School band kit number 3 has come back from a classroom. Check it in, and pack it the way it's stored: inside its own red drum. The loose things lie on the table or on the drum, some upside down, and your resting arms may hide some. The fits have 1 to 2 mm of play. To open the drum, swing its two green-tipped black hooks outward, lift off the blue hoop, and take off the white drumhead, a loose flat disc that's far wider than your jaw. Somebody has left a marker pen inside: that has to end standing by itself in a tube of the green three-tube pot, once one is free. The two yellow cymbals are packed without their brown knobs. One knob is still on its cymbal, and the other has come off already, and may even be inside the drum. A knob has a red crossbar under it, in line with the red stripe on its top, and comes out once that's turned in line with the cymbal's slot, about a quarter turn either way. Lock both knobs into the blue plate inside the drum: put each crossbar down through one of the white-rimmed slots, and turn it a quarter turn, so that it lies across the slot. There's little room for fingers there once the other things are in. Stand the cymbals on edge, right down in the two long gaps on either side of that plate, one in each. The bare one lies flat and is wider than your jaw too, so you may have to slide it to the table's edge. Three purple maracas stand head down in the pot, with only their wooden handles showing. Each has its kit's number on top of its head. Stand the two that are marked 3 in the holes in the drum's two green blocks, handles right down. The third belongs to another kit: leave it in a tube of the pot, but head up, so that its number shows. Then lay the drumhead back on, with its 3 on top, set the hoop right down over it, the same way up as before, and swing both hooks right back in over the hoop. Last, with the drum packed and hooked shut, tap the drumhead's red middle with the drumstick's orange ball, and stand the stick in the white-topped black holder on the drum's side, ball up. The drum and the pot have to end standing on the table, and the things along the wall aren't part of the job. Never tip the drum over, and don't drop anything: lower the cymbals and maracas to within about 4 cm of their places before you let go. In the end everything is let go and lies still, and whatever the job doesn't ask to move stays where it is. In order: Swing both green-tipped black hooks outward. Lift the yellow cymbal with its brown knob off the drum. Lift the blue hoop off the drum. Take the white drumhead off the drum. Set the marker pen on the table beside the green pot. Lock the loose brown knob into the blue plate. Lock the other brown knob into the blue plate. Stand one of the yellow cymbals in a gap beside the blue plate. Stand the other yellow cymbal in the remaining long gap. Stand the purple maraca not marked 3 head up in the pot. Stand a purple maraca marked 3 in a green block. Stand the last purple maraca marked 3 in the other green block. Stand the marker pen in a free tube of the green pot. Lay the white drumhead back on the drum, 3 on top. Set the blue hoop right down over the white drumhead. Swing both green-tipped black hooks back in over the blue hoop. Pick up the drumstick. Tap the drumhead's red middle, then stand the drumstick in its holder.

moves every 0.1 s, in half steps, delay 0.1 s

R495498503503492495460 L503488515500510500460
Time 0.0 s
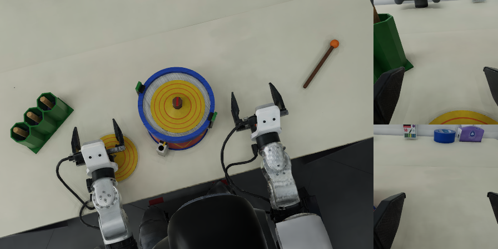C577 R535712321476514596597498525082e558711230 L447719299476521595597504524082e473712213

R491494504504482491460 L503476530500520502460
R484490506508472483468 L506458545496532501468
R484484506511466482487 L505450548494538501487
R485482505511464480500 L510440544492540500500
R487482503511466480500 L512438538492538498500
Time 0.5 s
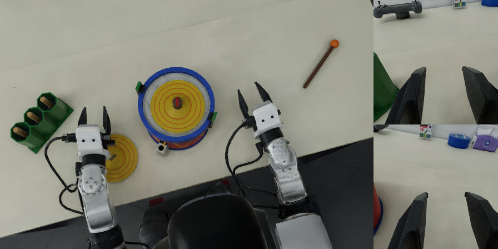C577 R532711321460513591590486541036e563710233 L448710307495521598600507504036e465711220

R491484504508476485500 L508456525492526498500
R493484502507478487500 L512450519492524498500
R494482501508476485500 L517444516490528498500
R496484501508478485500 L513442513492526498500
R496482499510478484500 L525444508490526498500
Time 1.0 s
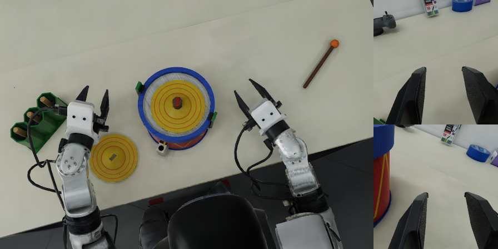C577 R529709321444515581576472558036e570707238 L452698314518526595597508479036e453705231

R496480499511476482500 L534444506486528497500
R500480500510480484500 L530450505488524497500
R500478500510478484500 L547468501486526497500
R499476496511474480500 L560482498482528496500
R502478499510480484500 L548486497486522497500
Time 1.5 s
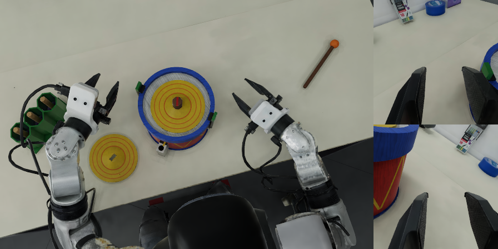C577 R527706319432519571560459569036e576704242 L461687316538533587591504459036e448698240

R501476496510478484500 L546504497488516497500
R501474496511476480500 L550516496489514495500
R501470494513470472500 L539506499495510497500
R500470492513470472500 L516498502
R500470490513470472500 L499492504
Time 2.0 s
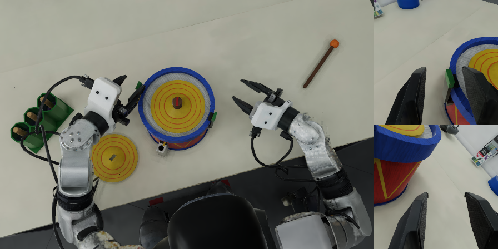C577 R526703316422528556535445576036e581699247 L473689315550539577585498447036e449696245

R501468488512470474500 L495490503
R501468488513470472500 L495488505
R501468488513470472500 L495488505
R499468487513470472500 L493490502
R499470487513470472500 L493494502
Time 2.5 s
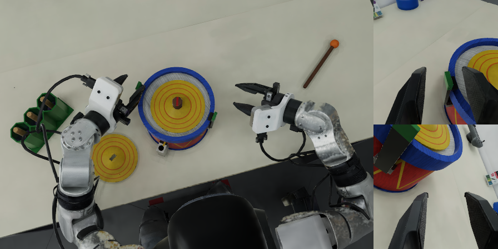C577 R524698311418542538501435576036e585691254 L473689315550539578584499446036e449696245

R497474485511470472500 L496498501
R497476485511470470500
R496476483511472470500
R495476485511472472500
R492478482509472471500
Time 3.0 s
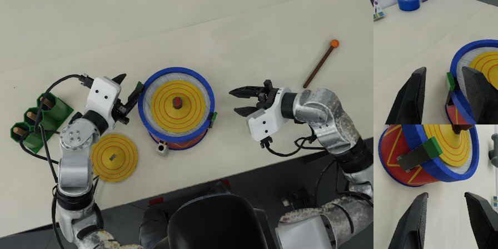C577 R522695306422559522467433566036e586683262 L472688315549538578585499447036e449696245

R490480481509470469500
R490484481507472469500
R490486481507472471500
R495488488505482481500
R496490493504486482500e495464519
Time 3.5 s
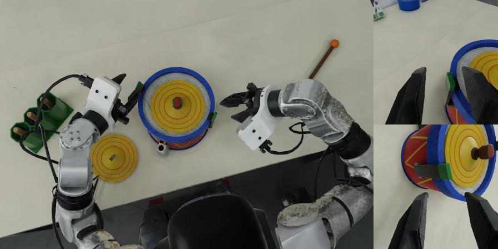C577 R519693301434575508438440551036e584677270 L472688315549538578585499447036e449696245

R495490495504488484500e496460518
R491488494504488484500
R491492496502490490500
R492490498502492490500
R494488501505492489500e490472516
